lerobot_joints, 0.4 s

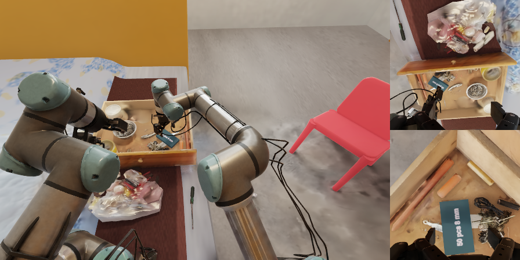R joints 121 -36 46 -100 -90 -18, 639 239 490, 0 0 -100, -76 65 0, 84. L joints 72 -126 113 -102 -81 -16, 371 367 813, 45 1 -89, 0 100 2, 87. Camera -52 65 1327, 65 2 -76, 4 -100 1
{"right_j1.pos": 121.3, "right_j2.pos": -35.8, "right_j3.pos": 46.2, "right_j4.pos": -100.3, "right_j5.pos": -90.1, "right_j6.pos": -17.6, "right_grip.pos": 96, "left_j1.pos": 71.9, "left_j2.pos": -126.1, "left_j3.pos": 113.0, "left_j4.pos": -102.0, "left_j5.pos": -81.2, "left_j6.pos": -15.6, "left_grip.pos": 100}

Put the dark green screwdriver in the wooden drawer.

{"right_j1.pos": 122.7, "right_j2.pos": -59.4, "right_j3.pos": 75.4, "right_j4.pos": -105.7, "right_j5.pos": -90.1, "right_j6.pos": 0.9, "right_grip.pos": 96, "left_j1.pos": 71.9, "left_j2.pos": -126.1, "left_j3.pos": 113.0, "left_j4.pos": -102.0, "left_j5.pos": -81.3, "left_j6.pos": -15.6, "left_grip.pos": 100}
